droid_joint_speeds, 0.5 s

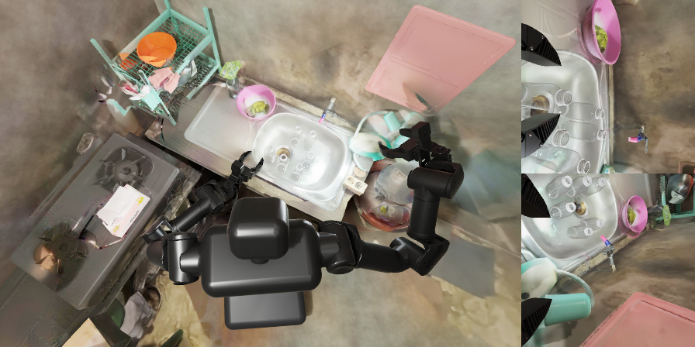R joints 17 -59 -56 -116 -17 60 74, 410 -527 353, 69 33 -64, 51 -85 11, 94. L joints -17 38 -53 -111 37 13 17, 473 -9 99, 76 -58 -28, -60 -80 1, 61. Camera -33 -3 1311, 32 -2 -95, -7 -100 -1

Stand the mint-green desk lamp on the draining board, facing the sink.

[-0.20, -0.38, 0.37, 0.76, -0.16, -0.53, -0.03, 0.12, 0.26, 0.42, 0.17, -0.56, 0.27, 0.19, 0.33, 0.35]
